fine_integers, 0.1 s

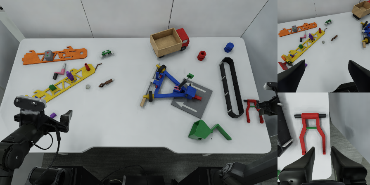R 259 -518 49, -1 1 -100, -6 -100 -1, 31. L 195 272 259, 70 -11 -71, -19 -98 -3, 90. Camera 2 -3 847, 40 2 -92, 1 -100 -2
25922,-51754,4898,-31334,942,180,3130,19523,27179,25852,28531,-2871,11798,8973

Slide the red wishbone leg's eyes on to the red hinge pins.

25938,-51883,3451,-31346,915,167,3172,19516,27182,25845,28525,-2893,11791,8963
